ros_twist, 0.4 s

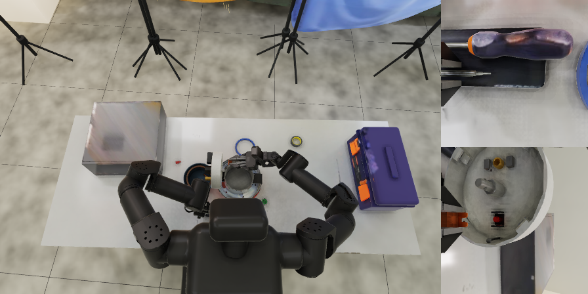R 404 -10 193, 4 93 -38, 100 -3 1, 18. L 187 137 28, -1 0 -100, -97 24 1, 16. Camera -19 35 1404, 38 1 -92, 3 -100 0

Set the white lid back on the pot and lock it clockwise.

right_twist: {linear: {x: 0.000, y: 0.000, z: 0.000}, angular: {x: 0.00, y: 0.00, z: 0.00}}
right_gripper: {position: 0.000}
left_twist: {linear: {x: -0.001, y: 0.001, z: 0.043}, angular: {x: -0.02, y: 0.02, z: 0.03}}
left_gripper: {position: 0.016}
